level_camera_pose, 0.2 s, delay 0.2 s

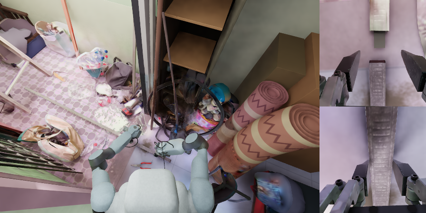R -9 1544 366, -22 97 11, -44 0 -90, 32. L -230 1498 479, -17 98 6, 44 2 90, 55. Camera 1563, 2 87 49, 100 -2 0
R498886341478597511456500410032 L443875370483598506544502590055

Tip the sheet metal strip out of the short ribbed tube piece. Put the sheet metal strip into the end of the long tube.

R497886342479597511456500410026 L444871369483598506544503590056
